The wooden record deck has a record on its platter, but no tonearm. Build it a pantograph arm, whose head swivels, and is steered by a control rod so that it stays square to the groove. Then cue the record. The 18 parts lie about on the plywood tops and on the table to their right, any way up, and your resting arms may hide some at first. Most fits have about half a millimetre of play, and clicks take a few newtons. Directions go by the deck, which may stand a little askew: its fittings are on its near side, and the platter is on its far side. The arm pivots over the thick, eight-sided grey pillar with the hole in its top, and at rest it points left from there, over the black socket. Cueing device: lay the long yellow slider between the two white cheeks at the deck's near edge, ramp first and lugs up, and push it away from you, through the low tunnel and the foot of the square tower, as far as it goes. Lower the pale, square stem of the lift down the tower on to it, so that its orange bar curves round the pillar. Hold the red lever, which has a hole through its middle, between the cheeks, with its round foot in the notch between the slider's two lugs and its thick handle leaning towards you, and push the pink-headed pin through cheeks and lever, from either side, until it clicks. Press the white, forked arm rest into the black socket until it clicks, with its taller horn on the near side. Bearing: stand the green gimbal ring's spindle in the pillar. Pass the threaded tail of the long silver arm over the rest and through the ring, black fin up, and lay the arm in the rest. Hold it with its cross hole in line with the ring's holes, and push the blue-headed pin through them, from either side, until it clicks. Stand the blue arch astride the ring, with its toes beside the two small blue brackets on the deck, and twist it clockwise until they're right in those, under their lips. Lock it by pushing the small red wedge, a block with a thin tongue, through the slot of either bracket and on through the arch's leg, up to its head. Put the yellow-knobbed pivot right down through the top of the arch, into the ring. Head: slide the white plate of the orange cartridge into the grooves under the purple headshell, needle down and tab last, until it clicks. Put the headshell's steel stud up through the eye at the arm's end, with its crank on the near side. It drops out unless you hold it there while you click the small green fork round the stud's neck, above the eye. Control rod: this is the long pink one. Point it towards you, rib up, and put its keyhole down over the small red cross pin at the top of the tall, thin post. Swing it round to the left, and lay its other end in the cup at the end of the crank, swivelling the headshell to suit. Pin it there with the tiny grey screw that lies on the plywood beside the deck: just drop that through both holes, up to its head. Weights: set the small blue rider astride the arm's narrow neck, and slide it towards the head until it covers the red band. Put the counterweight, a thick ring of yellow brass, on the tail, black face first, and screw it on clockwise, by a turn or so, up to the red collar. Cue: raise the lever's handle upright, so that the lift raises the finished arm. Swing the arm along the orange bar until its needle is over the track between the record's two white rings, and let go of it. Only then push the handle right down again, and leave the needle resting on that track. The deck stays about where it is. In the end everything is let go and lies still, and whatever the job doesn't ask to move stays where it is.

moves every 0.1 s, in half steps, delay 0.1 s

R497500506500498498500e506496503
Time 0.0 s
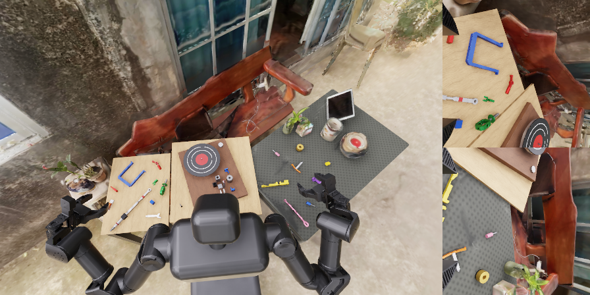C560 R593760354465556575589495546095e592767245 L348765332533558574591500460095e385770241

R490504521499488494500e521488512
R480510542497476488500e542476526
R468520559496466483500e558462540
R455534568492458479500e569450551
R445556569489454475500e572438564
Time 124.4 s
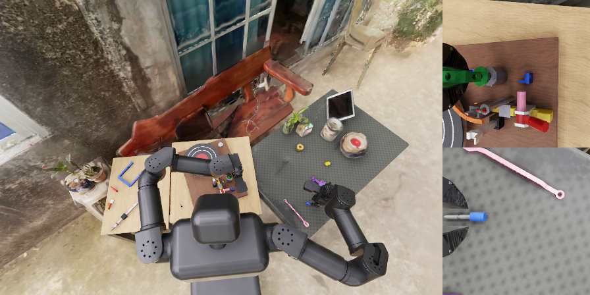C560 R620814337491600503541501591022e616727253 L502787371490597524406498467014e424713345

L500508500
L500510500
L500510500
L500510500
L500510500
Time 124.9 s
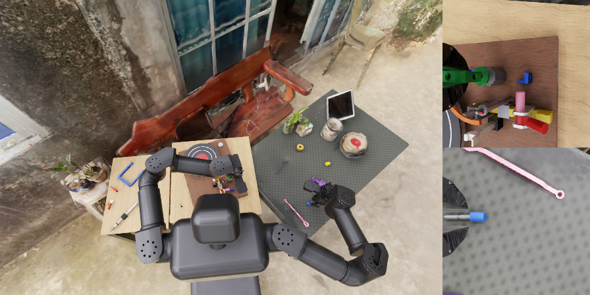C560 R620814337491600503541501591022e616727253 L502788371490597524406498467014e424714346

L500512500
L500512500
L500510500
L500510500
L500510500
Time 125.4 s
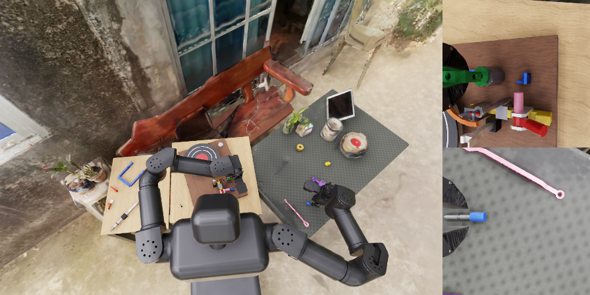C560 R620814337491600503541501591022e616727253 L502790371490597524406498467014e424715346

L500510500
L500508500
L500506500
L500504500
L500504500
L500504500
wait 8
L500502500500500500515
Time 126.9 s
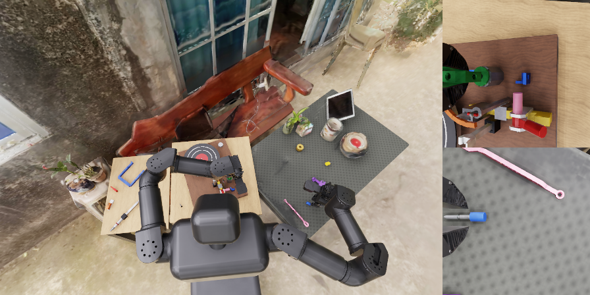C560 R620814337491600503541501591022e616727253 L502791371490597524406498467014e425715346

L500502500500500500515
L498502498500500500512
hold
hold
hold
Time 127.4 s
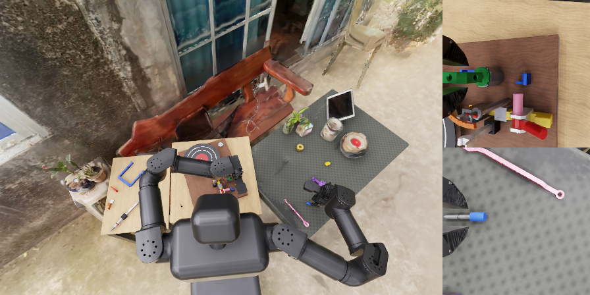C560 R620814337491600503541501591022e616727253 L502791372490596524406499467028e425715346

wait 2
L500488498
L502476496
L504466496
L504464498
L502464498
L502466498
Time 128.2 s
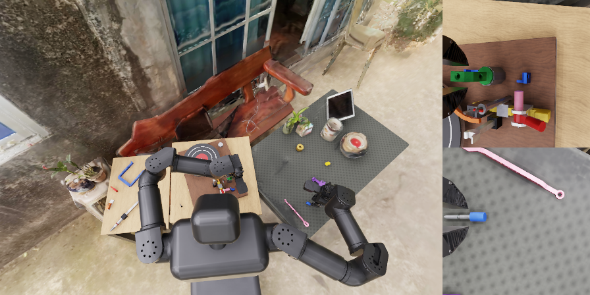C560 R620814337491600503541501591022e616727253 L502786370490597524406498467028e424713345

L502466498
L502470498
L502482500e500476498
L502492500e502480498
L500496504
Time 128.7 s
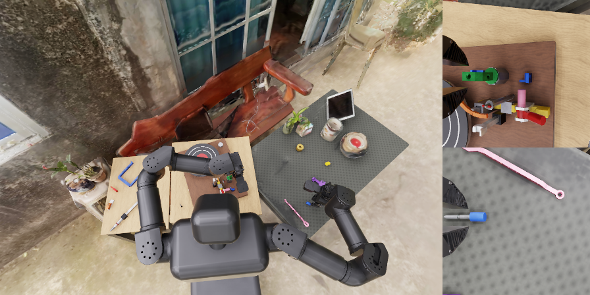C560 R620814337491600503541501591022e616727253 L502780370490597524406499467028e424709345

hold
hold
L499496508504502500500e496496500
L495494530512508499500e488488497
L486492559522516496500e475478493
L473488584530524497500e461468488
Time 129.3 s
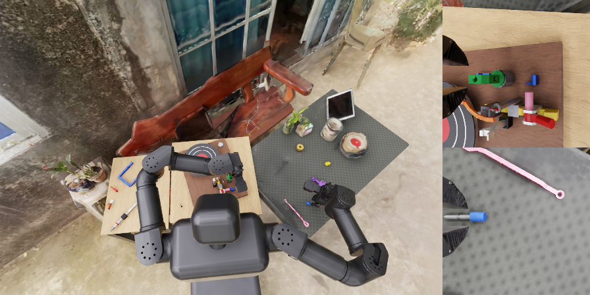C560 R620814337491600503541501591022e616727253 L502780374492595530404502471028e422707344

L464482595536530500500e453462483
L454478598538536504500e448456479
L440478590535544508500e441452472
L424480577531548513500e435450463
L406488557524546519500e432450457
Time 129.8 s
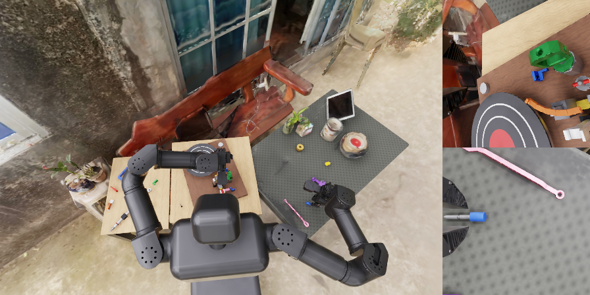C560 R620814337491600503541501591022e616727253 L493776397508581558400505507028e410698339

L388500535516546522500e433452451
L372514513507544527500e431456445
L356524493497538528500e435464443
L348530474489532529500e440470442
L343530462483524526500e444476442
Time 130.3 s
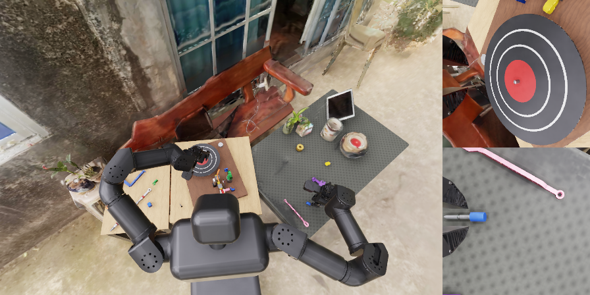C560 R620814337491600503541501591022e616727253 L459780401516581557415483549028e392687325

L352530451479520524500e451482445
L365526448480512520500e459488452
L386522452482508516500e468492461
L416514461487504513500e477494469
L450506475491502507500e488496483
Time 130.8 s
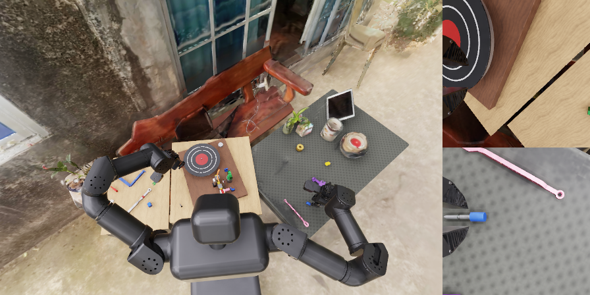C560 R620814337491600503541501591022e616727253 L428787388508591540424479562028e382684315

L483500490e495498493
L496498500
hold
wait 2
L483508492498500502500e496502498
L437536467485500509500e487510491
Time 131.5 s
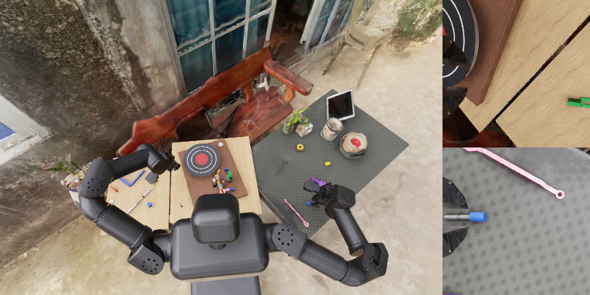C560 R620814337491600503541501591022e616727253 L425788387507592539425479563028e380685312

L377568427470500517500e476518483
L328586390458496520500e466526474
L304588351447492523500e463530470
L304572333443486522500e463532468
L330550332446482519500e467530470
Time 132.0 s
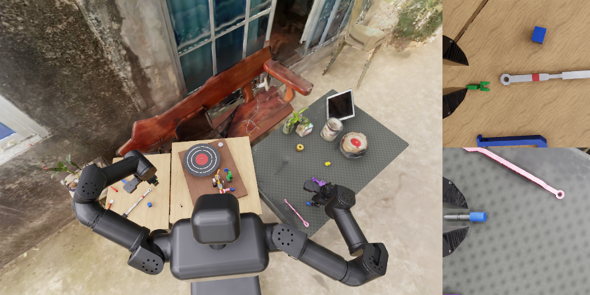C560 R620814337491600503541501591022e616727253 L389805361492600505427490567028e374689308

L370530358456484516500e475524473
L421514407473490509500e486514482
L470506463490494503500e495504491
L493500493
hold
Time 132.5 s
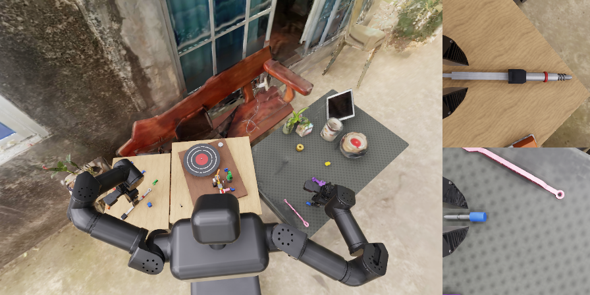C560 R620814337491600503541501591022e616727253 L365811337484596478421501561028e369694303

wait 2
L495508491
L490514483
L490516481e476530475
L491518485e476536475
L497524488
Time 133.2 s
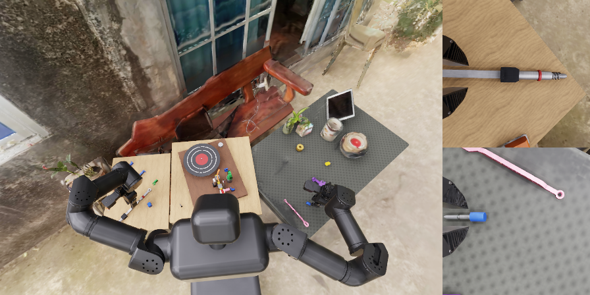C560 R620814337491600503541501591022e616727253 L363813334483596478421500561028e367697300

L497520490
L499520492
L497522494e491526493
L497522492e489528491
L501514494
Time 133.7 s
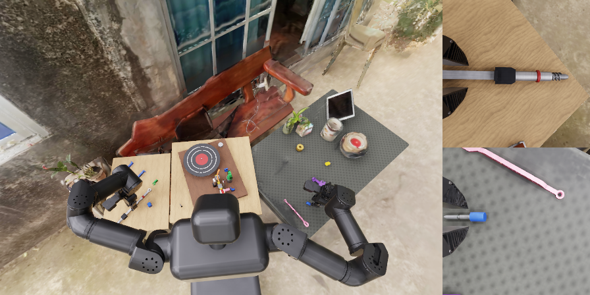C560 R620814337491600503541501591022e616727253 L362818332483596478421500561028e364702298

L500508498
L498510500
L498508500502502502472
L500504500502502502472
L504500498500500500481
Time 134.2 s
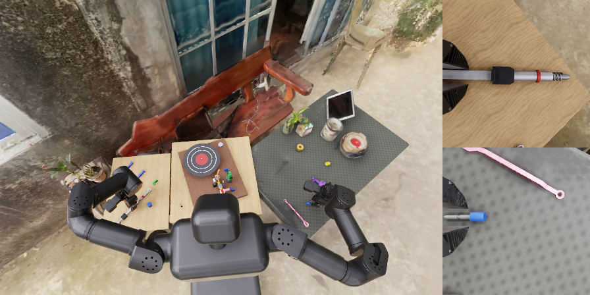C560 R620814337491600503541501591022e616727253 L362820332483596479421499561012e364704298

L502500500500500500489
L500502500500500500489
L500502500500500500489
L500488500
L500476500
L500476502
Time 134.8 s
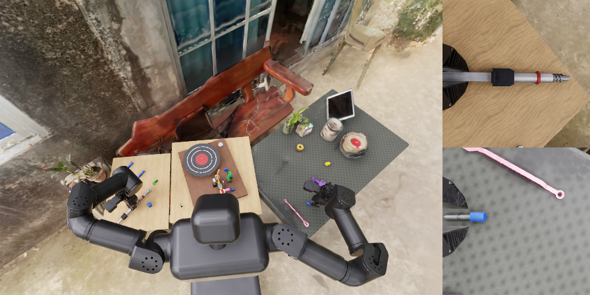C560 R620814337491600503541501591022e616727253 L362818331483596478421500561012e363704297

L500476500
L500474500
L500476502
L500488502
hold
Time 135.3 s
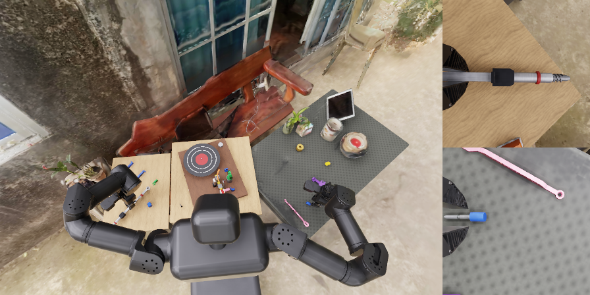C560 R620814337491600503541501591022e616727253 L362812332483596479421500561012e363701295

hold
hold
R492510503500500500513
R485518507500500500513
R479518506500498500510
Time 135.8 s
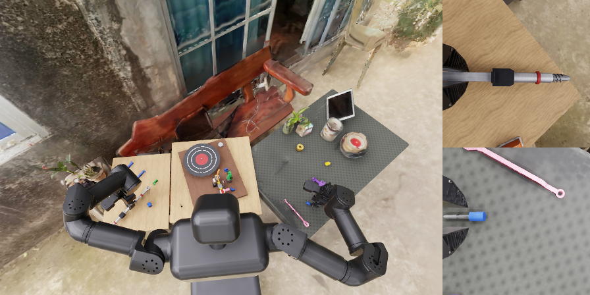C560 R620815337491600504542500591028e616727253 L362812332483596479421500561012e363701295

R481520506
R485524505
R488520503
R492520501
R496520502
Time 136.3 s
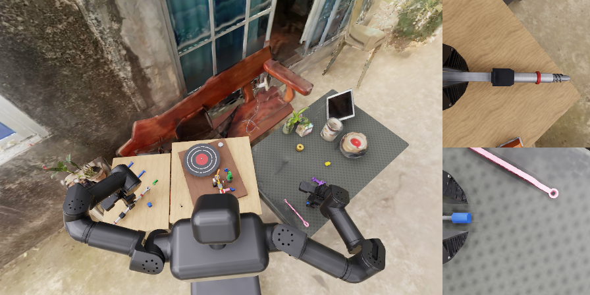C560 R616820338491600504541500591034e617728256 L362812332483596478421500561012e363701295

R498522500
R500514502
R500508500
R500508502
R500508500500502500467
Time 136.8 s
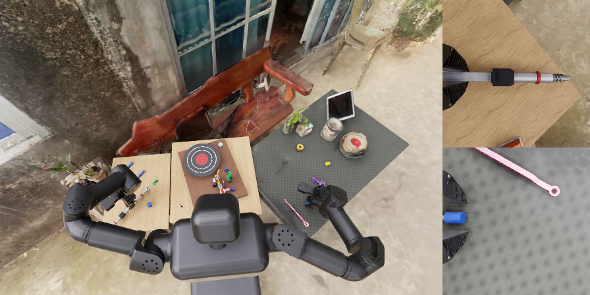C560 R616824338491600504541500591034e618728257 L362812332483596478421500561012e363701295

R500504500500502500467
R500500500500500500476
R500500500500500500488
R500500500500500500488
R500500500500500500488
R500490500
R500478500
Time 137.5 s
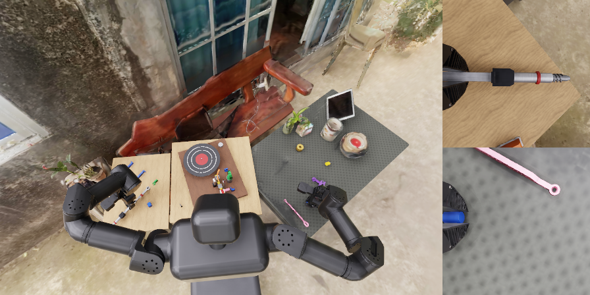C560 R616824338491600504542500591014e618728257 L362812332483596478421500561012e363701295

R500476502
R500474500
R500472500
R502476502
R502488500
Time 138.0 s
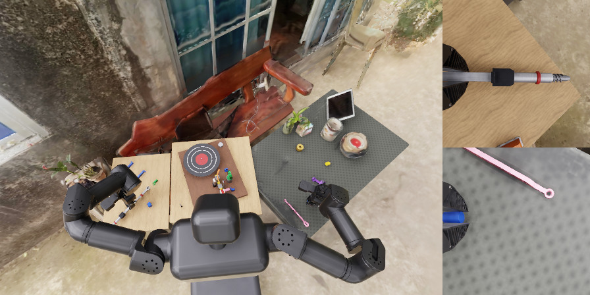C560 R615818338491600504541500591014e617728255 L362812332483596478421500561012e363701295

R502496498
hold
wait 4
L519494508503500494490e502494498
L571476531508498477490e503482494
L625450557516496459490e507468491
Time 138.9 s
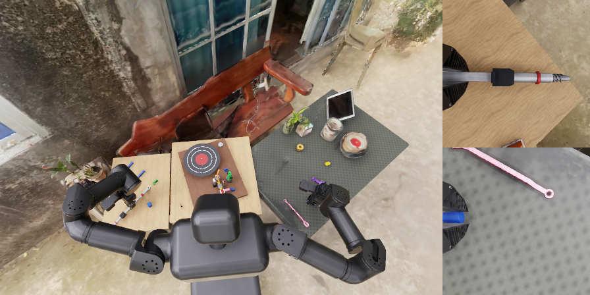C560 R616817338491600504541500591014e617728255 L368811333490597480420505560012e364699294

L649424574521496454490e509458487
L638416568520498458490e508460485
L594436546517500472490e505474486
L538470520509500489490e503488492
L508494505
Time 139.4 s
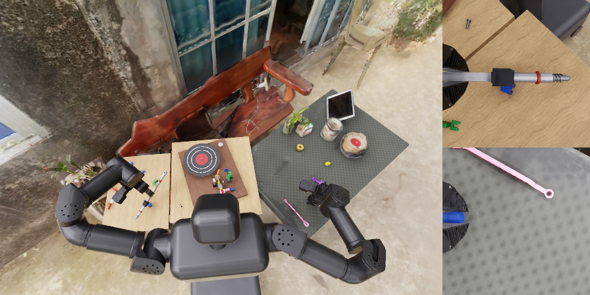C560 R616817338491600504541500591014e617728255 L395796345520598493422520560012e365693291

hold
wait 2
L512498505500500496490e502500502
L537492516505498486490e500502500
L571482531511494475490e496504496
L602466547516490465490e495508493
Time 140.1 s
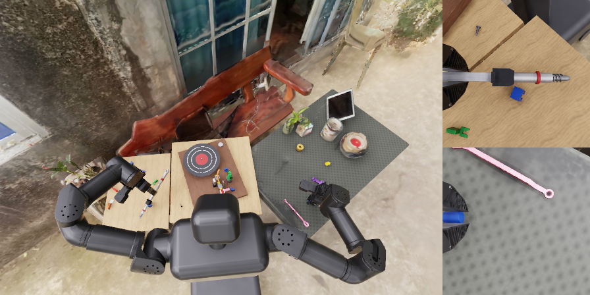C560 R616817338491600504541500591014e617728255 L401795347526596496423524559012e365693291

L620446563520486458490e495510491
L629424576525482452490e493512489
L628400585525476448490e491514487
L619378593526472446490e491514487
L599364597526470446490e493514487
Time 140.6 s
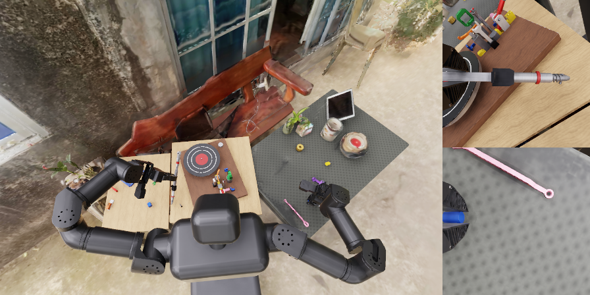C560 R616817338491600504541500591014e617728255 L435773368565572524428547552012e363696288

L575358594523468448490e493514487
L549358587519468452490e493514489
L528370575514470457490e495512489
L512390562510474465490e495510491
L501416546507480475490e497508494
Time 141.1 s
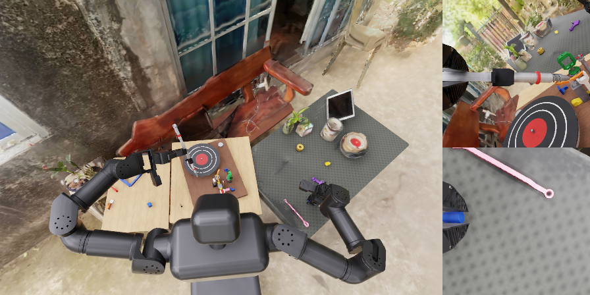C560 R616817338491600504541500591014e617728255 L447744387576540550438566542012e361698286

L499448528506488484490e498504496
L499478512503496494490e498502498
L500494502
L500496502
hold
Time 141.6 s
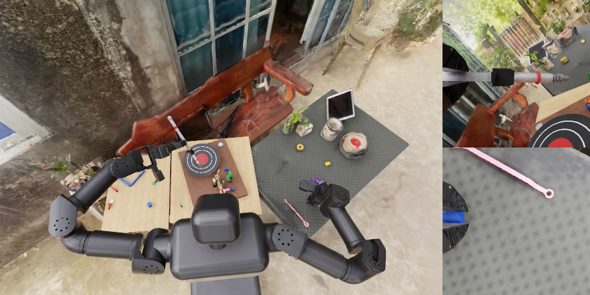C560 R616817338491600504541500591014e617728255 L447735392576532557441570539012e361699285

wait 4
L500494502500498498490e498502498
L503482508502496496490e500500500
L508466517503492492490e502496504
L513452526503490488490e505490509
L515440534501488486490e507486511
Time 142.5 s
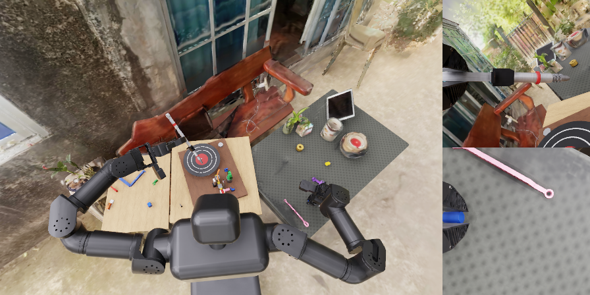C560 R616817338491600504541500591014e617728255 L448728395574527561443574537012e362698286

L514430540500484484490e509484513
L511422545500480480490e509482513
L509422545498476478490e511480515
L509426545492474477490e512480517
L508430543489474475490e514478522
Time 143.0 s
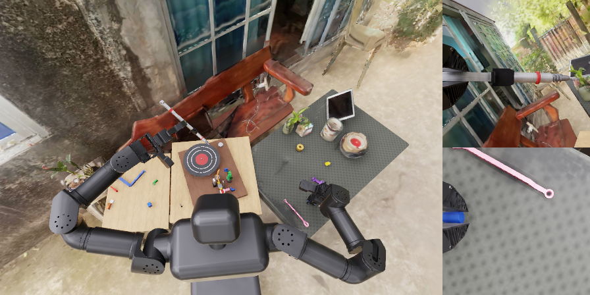C560 R616817338491600504541500591014e617728255 L450711406566516574451583525012e364694289

L506438543485474474490e516478522
L502454538480472476490e518478524
L503470532476472475490e518478524
L506490523470474475490e520478524
L507512515464474476490e521478526
